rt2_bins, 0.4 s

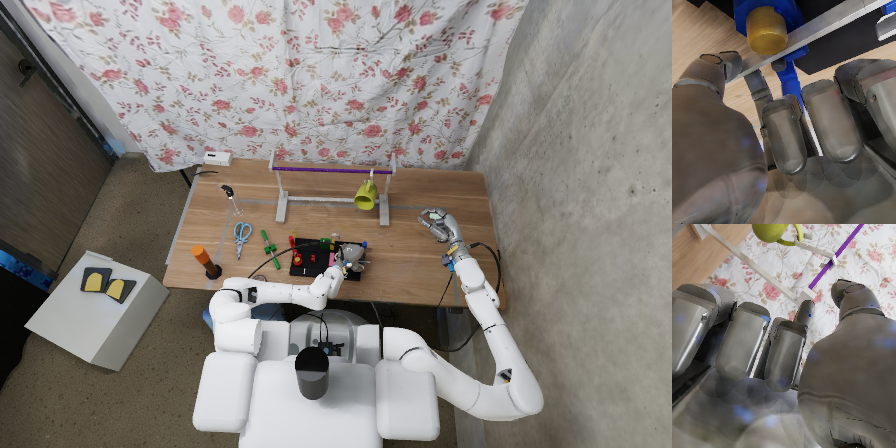R 488 -316 348, 42 86 -28, -82 50 30, 21, tips -60 -145 235, -56 -174 235, -29 -143 139, -8 -144 135, 11 -149 126. L 441 -135 40, 12 -29 -95, 99 3 11, 2, tips -57 160 215, -58 172 217, -33 154 124, -12 156 120, 8 162 113. Camera -193 -43 1420, 51 2 -86, 5 -100 0

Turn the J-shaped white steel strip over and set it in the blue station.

0 128 128 128 128 128 128 191 128 128 128 128 128 128 128 128 128 128 128 128 128 128 128 128 128 128 127 128 127 191 127 126 129 127 129 129 128 128 128 128 128 128 128 128 128
